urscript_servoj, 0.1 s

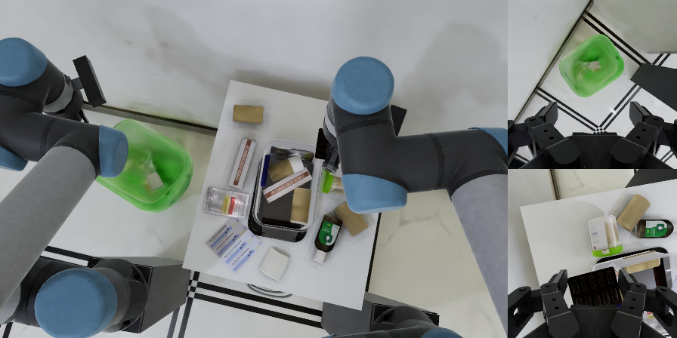R joints -165 -96 122 -113 -94 118, 355 -97 180, -2 -8 -100, -97 23 0, 59. L joints -183 -96 138 -132 -90 54, 353 427 85, 0 0 -100, -84 -54 0, 85. Camera 125 27 1003, 19 3 -98, 16 -99 0
servoj([-2.8840, -1.6823, 2.1209, -1.9719, -1.6425, 2.0669]) # right
rq_move(79) # right
servoj([-3.1918, -1.6744, 2.4095, -2.3048, -1.5750, 0.9459]) # left
rq_move(1) # left

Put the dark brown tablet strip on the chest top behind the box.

servoj([-2.8960, -1.6676, 2.1245, -1.9926, -1.6429, 2.0557]) # right
rq_move(125) # right
